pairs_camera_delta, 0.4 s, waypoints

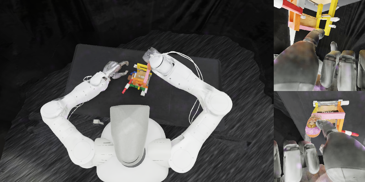R 91 -172 1060, 26 12 96, 44 87 -22, 28, tips -44 -78 198, -44 -116 199, -24 -78 98, -3 -82 92, 18 -87 80. L -69 -156 1156, 74 -12 66, 3 -98 -22, 32, tips -46 73 197, -45 112 197, -25 75 101, -5 78 96, 15 80 86. Camera 1288, -1 -30 -96

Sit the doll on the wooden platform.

R: position x=-46 y=+7 z=+7 rotation rx=+0.8 ry=+0.3 rz=-4.4 grip=-28 thumb thumb_x=+0 thumb_y=+0 thumb_z=+0 ring ring_x=+0 ring_y=+0 ring_z=+0 | L: position x=+0 y=+0 z=+0 grip=+2 thumb thumb_x=+0 thumb_y=+1 thumb_z=+0 index index_x=+0 index_y=-1 index_z=+0 little little_x=+0 little_y=+0 little_z=+0
